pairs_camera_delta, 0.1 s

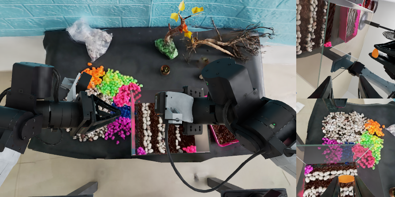R 36 31 505, -75 6 66, 3 -99 11, 18. L -86 41 503, 82 6 57, 52 -47 -71, 30. Camera 729, 1 -24 -97

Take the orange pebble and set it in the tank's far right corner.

R: position x=+28 y=+5 z=+14 rotation rx=+3.5 ry=+18.0 rz=+1.7 grip=-6 | L: position x=-18 y=+12 z=+8 rotation rx=-8.9 ry=-11.1 rz=-3.5 grip=+1
